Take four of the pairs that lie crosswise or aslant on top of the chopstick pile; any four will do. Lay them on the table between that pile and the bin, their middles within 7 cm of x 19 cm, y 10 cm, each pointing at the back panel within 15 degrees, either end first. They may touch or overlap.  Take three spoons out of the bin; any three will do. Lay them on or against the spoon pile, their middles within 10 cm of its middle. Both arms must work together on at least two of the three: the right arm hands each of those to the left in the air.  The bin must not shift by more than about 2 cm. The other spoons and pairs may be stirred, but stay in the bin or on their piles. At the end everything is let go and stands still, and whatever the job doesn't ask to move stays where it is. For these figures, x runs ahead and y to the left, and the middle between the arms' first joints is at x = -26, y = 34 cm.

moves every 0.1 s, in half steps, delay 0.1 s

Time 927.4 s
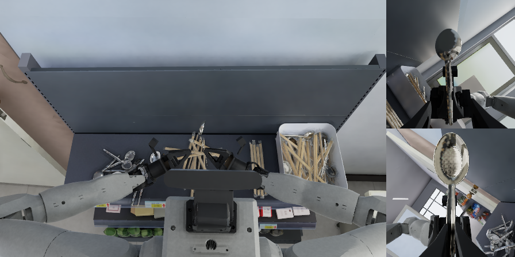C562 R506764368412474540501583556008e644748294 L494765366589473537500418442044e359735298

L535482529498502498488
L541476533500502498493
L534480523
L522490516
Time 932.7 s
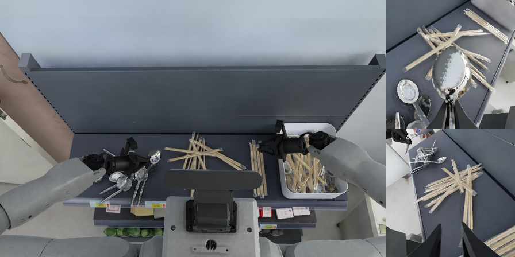C562 R558784377416552517538535585022e660718282 L451796370575560529554472421008e348711282

R557506531515490468500 L438538499511504538492
R553506527513492470500 L440542501511504536492
R549506527511492472500 L444548499509504532492
R534502519510494480500 L458538499504502522492
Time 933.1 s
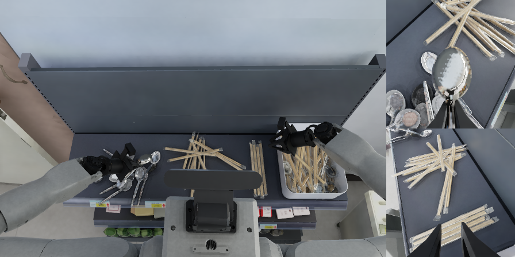C562 R569786382429568517538517591022e661716283 L439805370558575532555492417008e347710280

R528500519508494482500 L466548501502500514492
R530506517508494480500 L470562499502500508492
R532506517510494480500 L470574497500500506492
R522502514506496488500 L484552494
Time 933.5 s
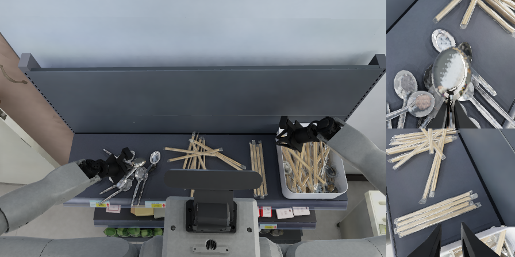C562 R577788386439577518536506593022e661715284 L431815370551579533555500417008e348711280

R530504515508494482500 L496520500
R546510521511490470500 L502500504
R555510527513490466500 L502496506
R553508529513490468500 L502496504
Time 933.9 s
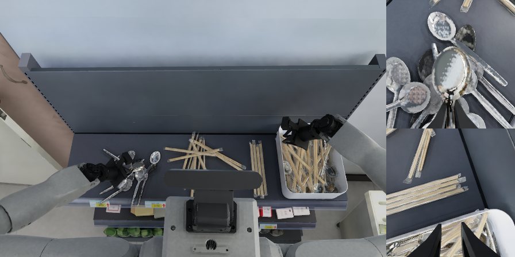C562 R585790388452585521531494595022e661714285 L429820368550581532555499417008e348713281

R551508529513490468500
R549510527513490468500
R547512527513490468500
R549512527511490468500
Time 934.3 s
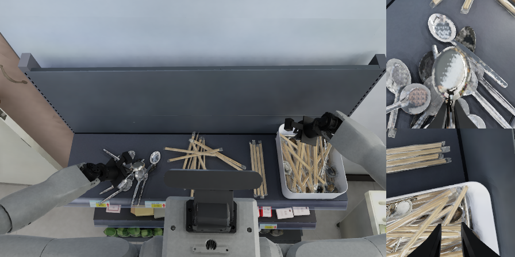C562 R597793394473592527521478595022e660713286 L430820369550580532555499417008e348713281

R549524531511490468500
R541532535511490472500
R523528526508492482500
R504528518504496492500
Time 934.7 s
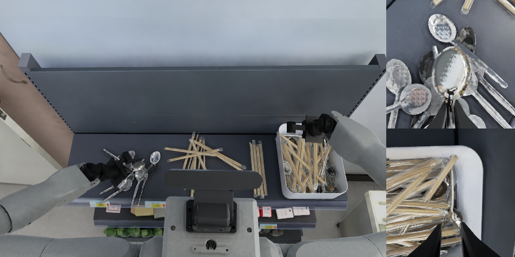C562 R607799399492594532509468594022e660714289 L430820369550580533555499417008e348713281

R498530518
R494530516
R494530510
R494524508500498498500
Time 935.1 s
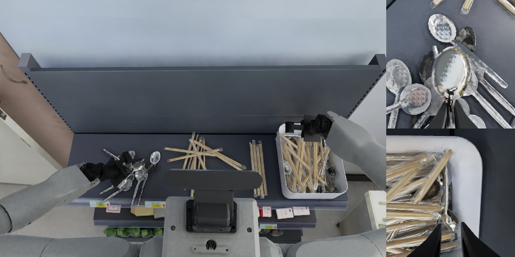C562 R608804402494594534507466594022e658716292 L430820369550580533555499417008e348713281

R496516508
R494514508
R498514508
R498516506
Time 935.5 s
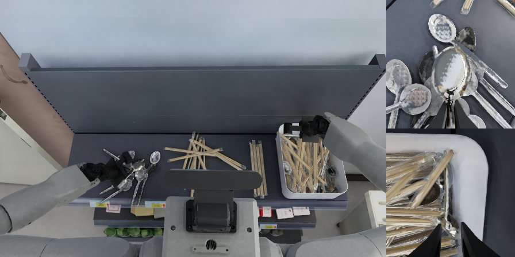C562 R608807403495594534507466594022e657718294 L430820369550580533555499417008e348713281

R496510504
R494508502
R494508504
R496504504
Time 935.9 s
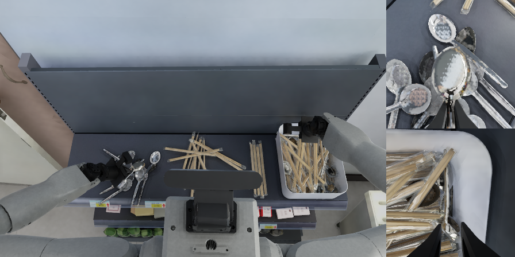C562 R608809404495594534507466594022e657719294 L430820369550580533555499417008e348713281

R496502502
hold
hold
hold
hold
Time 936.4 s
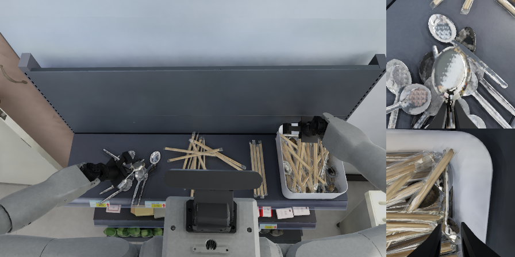C562 R608809404495594534507466594022e656719295 L430820369550580533555499417008e348713281

hold
hold
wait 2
R492520502 L500500500500500500516
R480540502 L500500500500500500516
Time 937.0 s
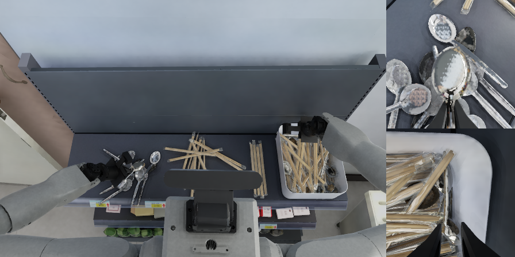C562 R607810405494594534507466594022e656720295 L430820369550580533555499417009e348713281

R478546502 L502478498502500500514
R484542500 L504456498502500498500
R492528506 L512436492506500492500
R500522510 L512430490510498488500
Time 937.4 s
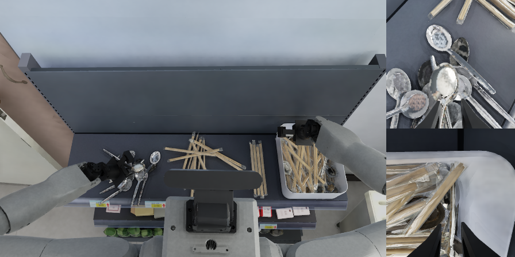C562 R604818405494594534506466594022e654723298 L432814369552578534554500416023e348711279

R500520508 L514438482508498486500
R498516506 L518438480508498486500
R496512500 L520436482510500484500
R496508500 L520438482510500486500
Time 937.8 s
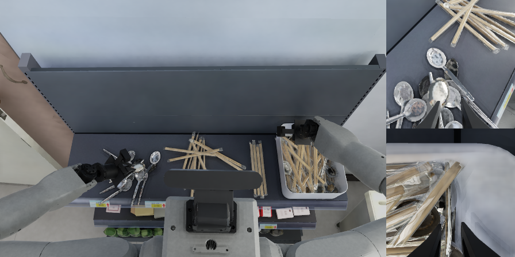C562 R604821407495594535506466594022e653724300 L437801366560570539555500416023e346704274

R498506498500498500479 L506466490504498494500
R500506496500498500479 L500490496
R500504498500500500493 L496502500
R500502498500500500494
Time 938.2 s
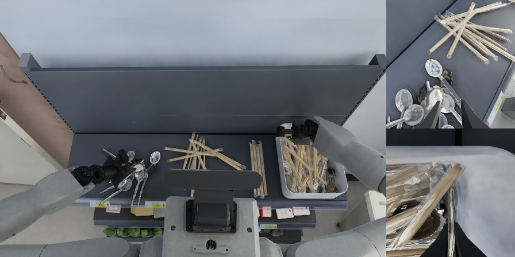C562 R604821407494594534506466594007e653725300 L438794364562566542555501417023e345701270

R500502498500500500494
R500502498500500500494
R512490496
R524476494
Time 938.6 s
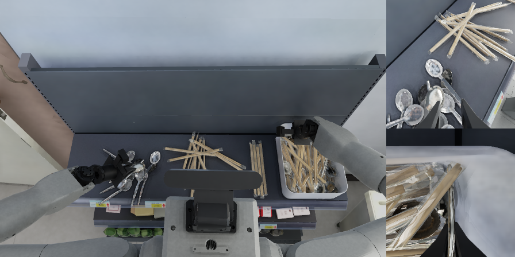C562 R604821407494594534506466594007e653724300 L438794364562566542555500417023e345701270

R530466493
R536460493
R538442495
R532434495
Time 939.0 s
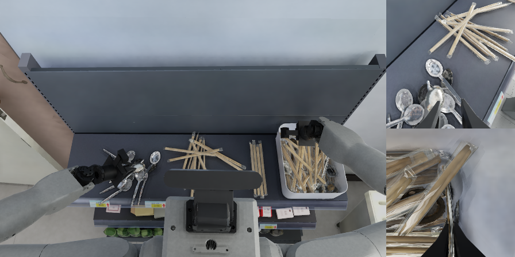C562 R608818404494594533505467594006e655722297 L438794364562566542556500417023e345701270

R528438497
R524448497
R516458496
R510464498
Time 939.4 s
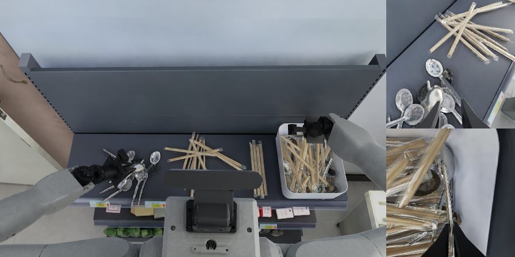C562 R613809403494594533505467594005e658717292 L438795364562566542556500417023e345701270

R510468500
R510472500
R510474500
R508476500
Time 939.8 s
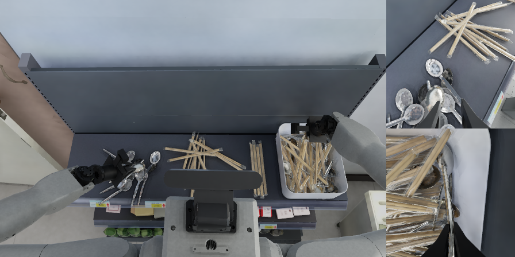C562 R614805402494594533505467594005e659715290 L438795364562566542556500417023e345701270

R508476502
R508476502
R506480502
R504486502
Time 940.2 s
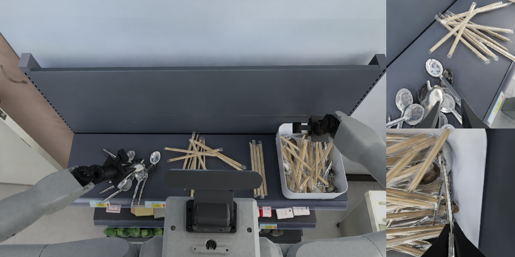C562 R615802401494594534505467594005e659714289 L438795364562566542556500417023e345701270

R502490504
R502490504
R502490504
R502492504
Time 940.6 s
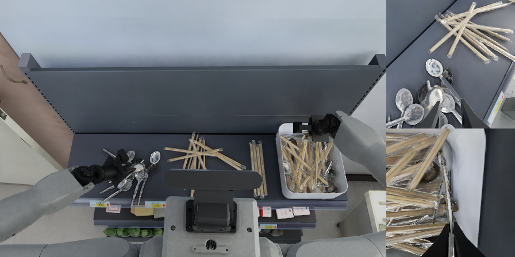C562 R615801401494594534505467594005e660714289 L438795364562566542556500417023e345701270

R502494502
hold
hold
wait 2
R480492498492504514495 L524488503492502484521
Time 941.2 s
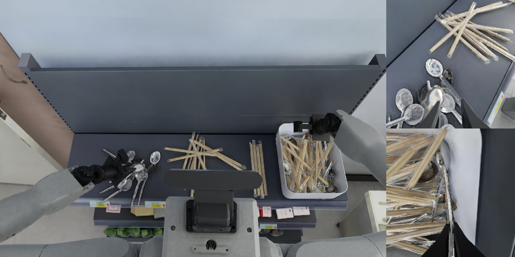C562 R615801402494594534505466594005e660714289 L438795364562566542556500417023e345701271

R460482499485508528495 L546478507483504470521
R446476501485510534495 L560470515483504466512
R450476503485510532495 L562468517485504466500
R434484489483508532495 L562470513483504466500
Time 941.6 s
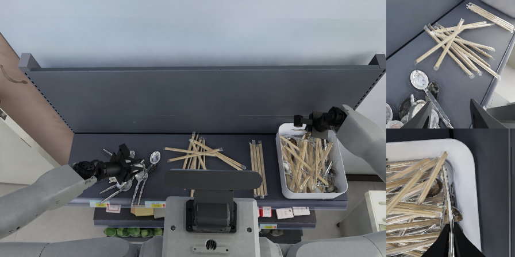C562 R609796401479594526517478596005e659714290 L446791365574558534553480418044e346704274

R426486484483508532495 L558472513483504466500
R452494487488504520495 L536482509492502480500
R454500483488504518495 L534484509494502482500
R440498477487508524495 L542480509488502476500
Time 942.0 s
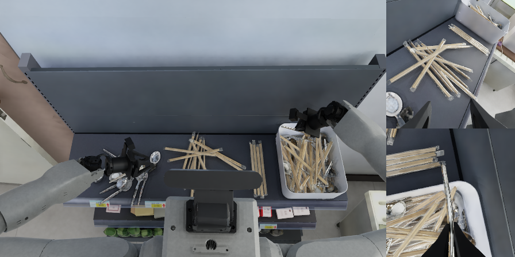C562 R597792399462590519525491596005e659715292 L456786366585545526545461420044e347710280

R448498479488506520495 L534480511490502478500
R444498477488504520495 L542480509490504478500
R433494475485508526495 L546476509487504474500
R446496481488506520495 L538482509490502480500
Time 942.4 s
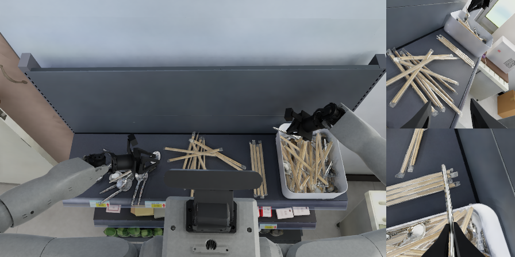C562 R587790395448584513530504595005e658716292 L463783367592533522537447424044e349714284

R444498479488506520495 L540482507490502478500
R433494475485508526495 L544478507485502472500
R444496477486506522495 L536486509490502480500
R444500477488504520495 L540486505490504480500
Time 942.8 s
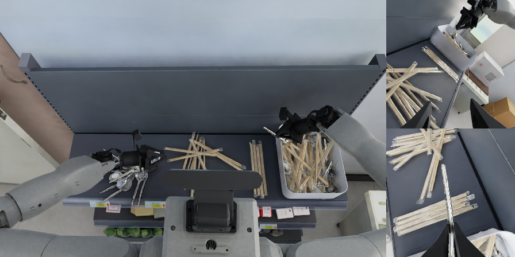C562 R575788391435576509533517593005e658718292 L471778370596519518527435429044e351719289

R435494475487508524495 L546480505485504474500
R444494479488506522496 L538486507488502478500e516540516
R441498475486504522496 L542486503488502478500e520544516
R435496475485506526496 L546486499483504472500
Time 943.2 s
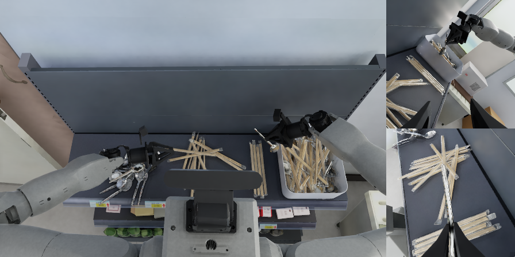C562 R564786387425565507534530589005e657720292 L479773372599505516515427433044e355726294

R446496479488506520496 L536496497486504480500
R441496475488504520496 L548494501490502484500
R433492475485506526496 L558488505492502484500
R444494479488506522496 L548490505494502488500
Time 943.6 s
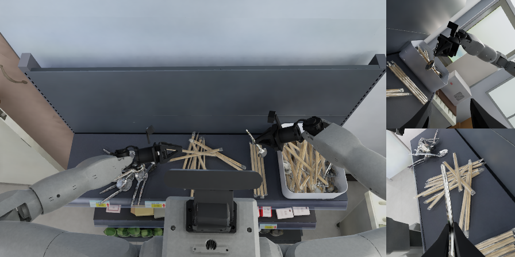C562 R553784383415553506533543584005e656723292 L487771372599493514503419441044e358732298

R441498475488506522496 L536492501498502494500
R433492473485508526496 L522496502
R446496479488506522496 L512498504
R439496475488504522496 L508496504
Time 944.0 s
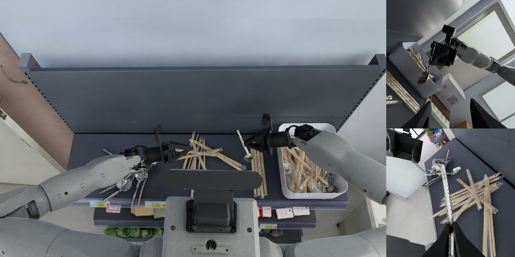C562 R542781379408539507529555578005e655727293 L494770372599489513498418442044e361737301

R433492475485506526496 L508496504
R444494477486504522496 L506498502
R439494473486504522496e484540498 L504498502
R435492475487508526496e480544496
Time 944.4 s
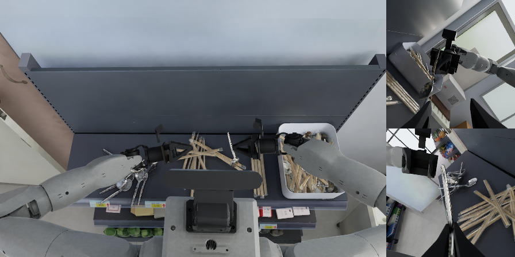C562 R531779376403524507522565572005e652732294 L495770372599489513499418443044e362737301

R443498475486506522496
R439504467484504522496
R441496475486506522496
R446494477488506522496
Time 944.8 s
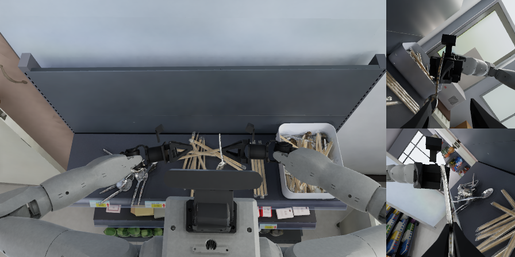C562 R521777372401509511514574566005e649739294 L495770372599489513499418442044e362737302

R464498483492502514496
R472498489492502510496
R474496493492504510496
R472496491494504510496
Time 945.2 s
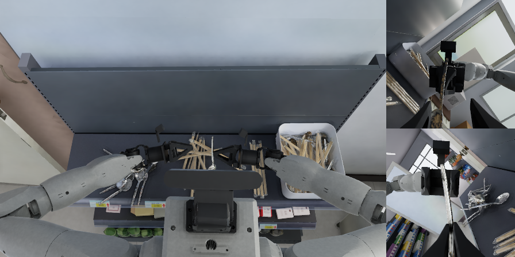C562 R514776369401500513508579561005e646744294 L495770372599489513499418442044e362737302

R474498489494502510496
R476500489494502508496
R480500492496502508496
R482498492496502508496
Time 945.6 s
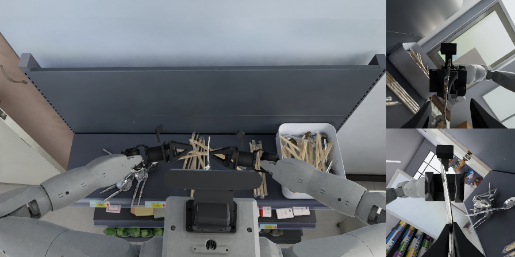C562 R510775368401495515505580559005e645746294 L495770372599489513499418442044e362737302

R482500492494502506496
R484500492494502506496
R488500494
R494502496
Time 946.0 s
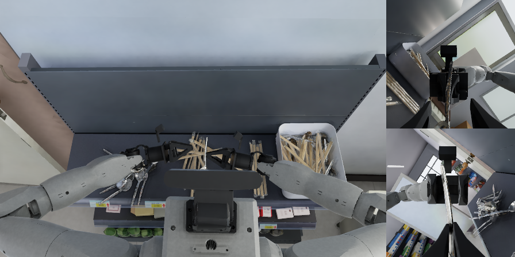C562 R507775367402492517503582557005e644748294 L495770372599489513499418442044e362737302

R496502498
hold
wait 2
L526494507500500500488
L546490513500500500488
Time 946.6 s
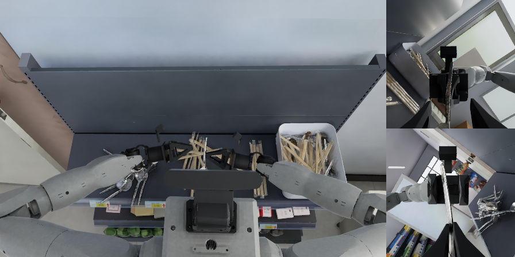C562 R507775367402491517502582557005e643748294 L495770373599489514499418443041e362738302

L554484511502502498493
L546486507
L530494505
L522496504
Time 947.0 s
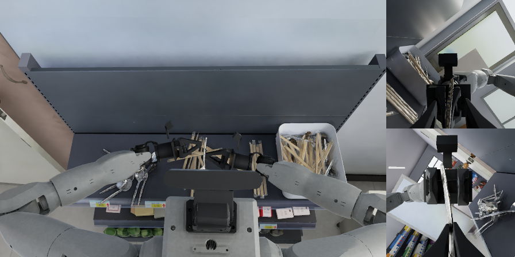C562 R506775367402491517502582557005e643749294 L504768375598489513498419442031e367741307

L520498504
L518498504
L516498504
L514498504
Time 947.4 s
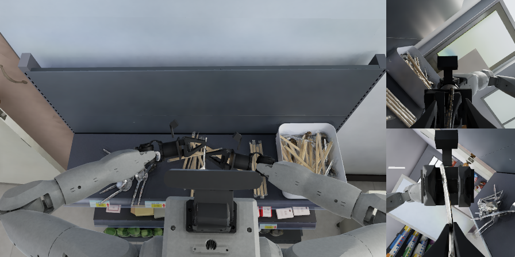C562 R506775367402491517502582557005e643749294 L508767376599489513498419442031e369743309

L514498504
L512500502e508514500
L512500502e508514498
L506504498498500500468
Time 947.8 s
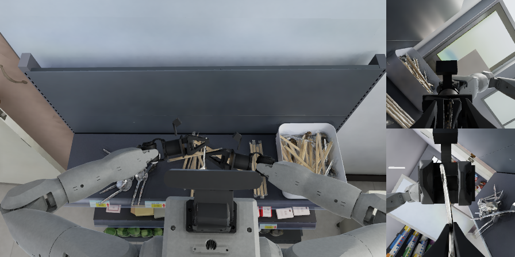C562 R506775367402491517502582557005e643749294 L511765377598488513498419441031e370745310

L502512492498500502468
L500510494498500502483
L500506494498502500495
L500506492498502500495
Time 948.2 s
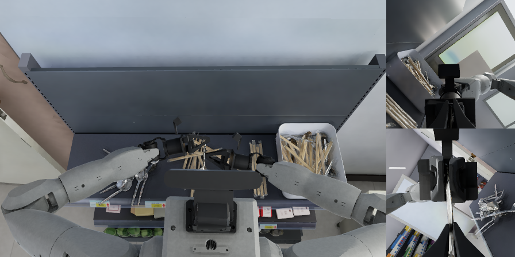C562 R506775366402491517502583556005e643749294 L511766378598489514500419441005e371745310

L500506492498502500495
L500506494
L500504494
L500504496
L500502496
hold
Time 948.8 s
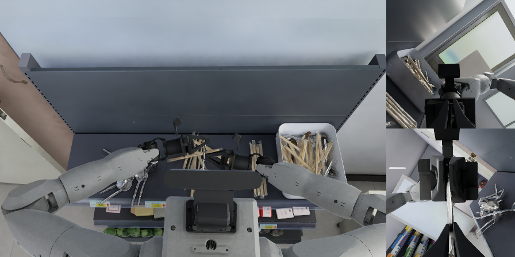C562 R506775366402491517502583556005e643749294 L511766378598489514500419441005e371746310

hold
R500498502502500500526
R500500502500500500526
R500500502500500500519
L498496508
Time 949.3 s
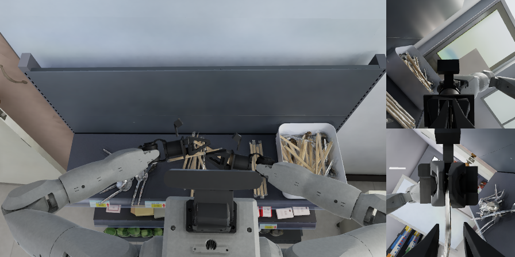C562 R506775366402490517502583556028e643749294 L512767376599489512499418443005e371746310

L498496508
L498496508
L498496506
R528502493 L470504501502498502496
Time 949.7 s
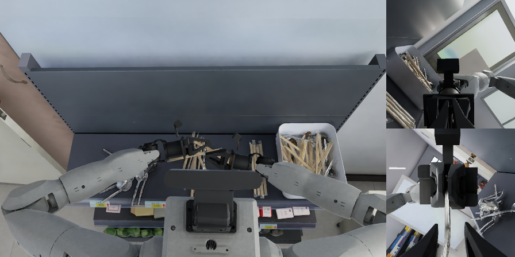C562 R506775366402491517502583556029e644748294 L512767376599489513499418442005e370745309

R556506489 L442510495500500504496
R574510488500502498500 L420514494500500506496
R556514497500504494500 L444516497500498506496
R554506493498504486500 L454524499502500516496
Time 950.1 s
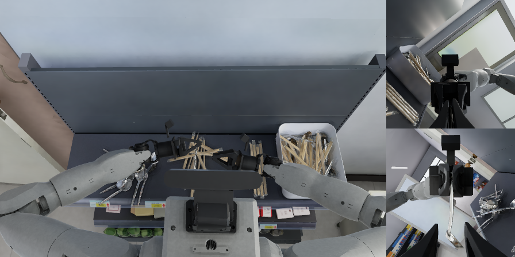C562 R515775365402490517502582557029e647744290 L502768376599491513500419442005e366741306

R562496487498504478500 L452532501505504526496
R554490485500502482500 L456524501505506524496
R560490495501508474500 L450524511507504528496
R558492497499510466500 L448532513509504534496e482476484
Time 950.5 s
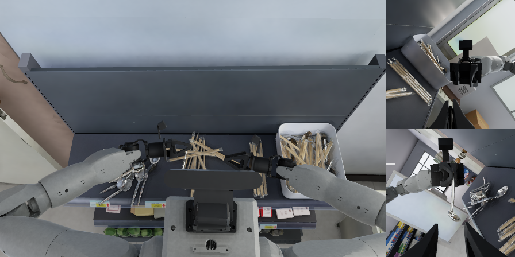C562 R525775363402503521514582555029e654735284 L494773375599505510510421439005e362735303

R554478485499506466500 L446534513509504538496e484476484
R556478491501508466500 L444538509507504536496
R560482495501510464500 L444546503505506538496
R558484491499508464500 L444538509507506538496
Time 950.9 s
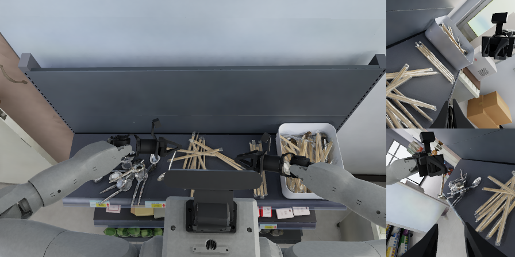C562 R535773362407527526537576553029e660723277 L484781377595530507527430434005e359731300

R534486491500504480500 L444532513509504538496
R512490496 L444532515509504538496
L444532511509506536496
R498502496 L446534509507506536496
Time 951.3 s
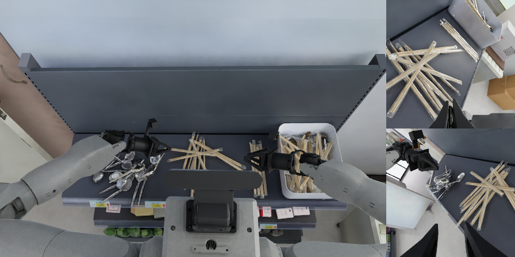C562 R542770362413538529548570553029e663715272 L473788379584554506541443429005e357726300

R498502496 L446536509507506538496
L446534511509506538496
L446532513509504536496
L444534511509504536496
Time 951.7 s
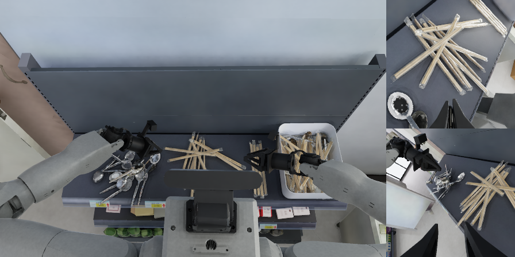C562 R542770362412538529548570553029e663715272 L462796381567574506551460424005e356724300

L444536509507506538496
L446534509507506538496
L448532513509506536496
L448532513509506536496
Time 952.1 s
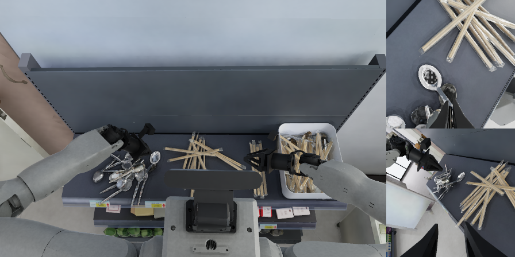C562 R542770362412538529548570552029e663715272 L450804382546589509556479420005e356723301

L450542509507504534496
L456546509507504530496
L466538507504504522496
L478534504500502512496
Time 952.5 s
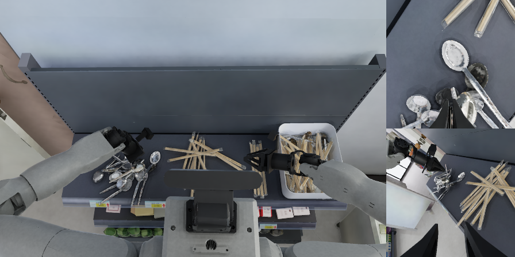C562 R542770362412538529548570552029e663715272 L440813384525596512556496418005e357724303

L486530504e504496512
L488530504502500504496e502494512
L490520508
L496510512
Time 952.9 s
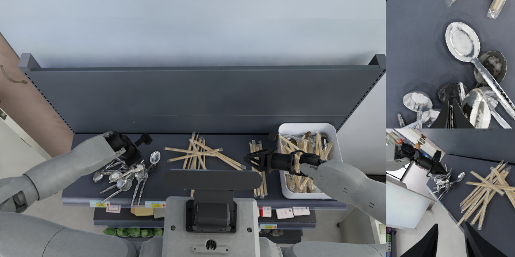C562 R542770362412538529548570552029e663715272 L436820383520597512556498417005e357724304

L496512506
L496514502
L494516502500502502496
L494518498
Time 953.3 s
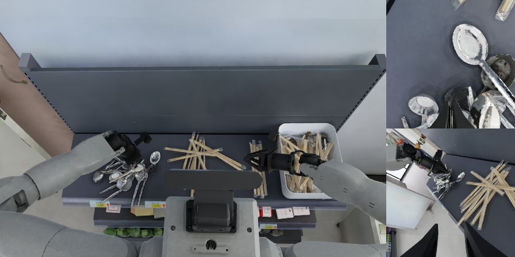C562 R542770362412538529548570552029e663715272 L435821385520597513556500417005e358724305

L496518498
L500510498
L500506498
L502504498
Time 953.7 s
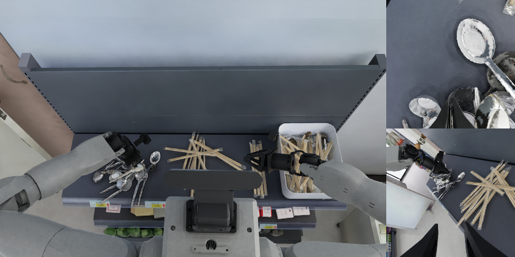C562 R542770362412538529548570552029e663715272 L434823386519597514556500417005e358725305

L502504498
L502504498
hold
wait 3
L500500500500500502520
